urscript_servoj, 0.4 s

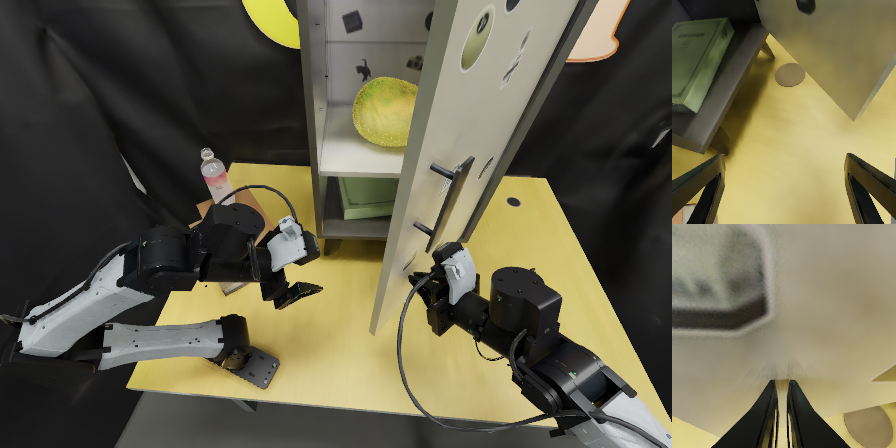R joints 52 59 54 -18 -8 -3, 200 -16 290, 45 81 -39, 87 -49 -1, 10. L joints -45 36 60 -60 -2 9, 145 172 289, 59 -55 -59, -75 -65 -15, 84. Camera -111 1 781, 58 26 -77, 41 -91 0
servoj([0.9090, 1.0346, 0.9429, -0.3118, -0.1458, -0.0573]) # right
rq_move(230) # right
servoj([-0.7941, 0.6339, 1.0532, -1.0538, -0.0414, 0.1559]) # left
rq_move(37) # left

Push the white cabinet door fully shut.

servoj([1.0081, 1.2679, 1.0805, -0.1617, 0.0567, 0.0258]) # right
servoj([-0.7959, 0.6323, 1.0411, -1.0655, -0.0343, 0.1531]) # left
rq_move(38) # left
